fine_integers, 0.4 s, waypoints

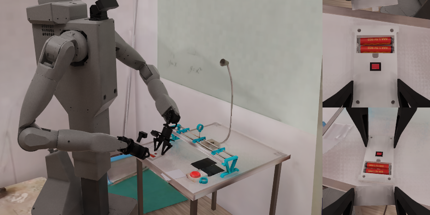R 329 4 45, 25 77 -58, 94 -35 -6, 51. L 377 105 19, -23 -46 -86, -89 46 0, 55. Camera 994 -1602 950, -31 89 -34, 94 33 0
32912,400,4503,-19781,-13314,-9606,5096,37714,10456,1889,13844,-22704,3855,5455

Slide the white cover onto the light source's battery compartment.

33140,733,4295,-19758,-13319,-9572,4830,37932,10609,1804,13804,-22714,3866,4477
